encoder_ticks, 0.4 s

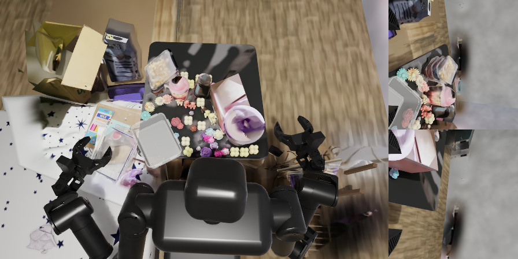R joints 21 -10 -43 -159 -30 63 34, 386 -315 224, 92 30 -24, 30 -95 -4, 94. L joints 41 10 74 -142 40 37 -61, 264 436 218, 89 -37 -26, -38 -93 1, 94. Camera -1 47 1177, 32 2 -95, 4 -100 -1
2286,1936,1553,242,1712,2761,2437,94,2515,2166,2884,435,2504,2472,1354,94

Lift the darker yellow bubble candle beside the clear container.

2175,1891,1737,276,1599,2777,2292,94,2515,2166,2884,435,2504,2472,1354,94
